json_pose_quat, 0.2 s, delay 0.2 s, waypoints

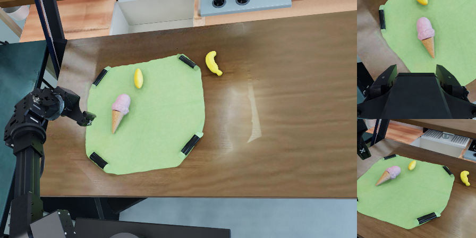R 281 122 133, 33 2 -94, -51 -84 -19, 56. Camera -1 -250 715, 40 23 -89, 10 -97 -21
{"arm": {"position": [0.281, 0.122, 0.133], "rotation": [0.057, -0.946, 0.277, -0.158], "gripper": 0.056}}

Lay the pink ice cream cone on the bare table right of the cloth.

{"arm": {"position": [0.311, 0.097, 0.106], "rotation": [0.037, -0.986, 0.140, -0.076]}}
